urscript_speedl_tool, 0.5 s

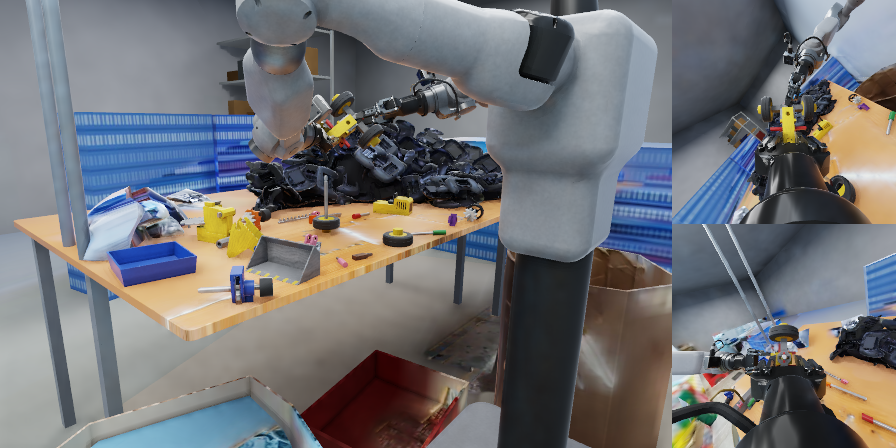R 51 -5 1175, -95 26 -16, -5 38 92, 41. L -7 32 1123, 36 5 93, 62 73 -27, 28. Camera 295, 0 23 97, 100 0 0

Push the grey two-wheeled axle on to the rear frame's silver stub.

speedl(in_tool([0.001, 0.000, -0.002, 0.01, 0.00, 0.00]), a=5) # right
rq_move(120) # right
speedl(in_tool([0.000, 0.000, -0.001, 0.00, 0.00, 0.00]), a=5) # left
rq_move(254) # left
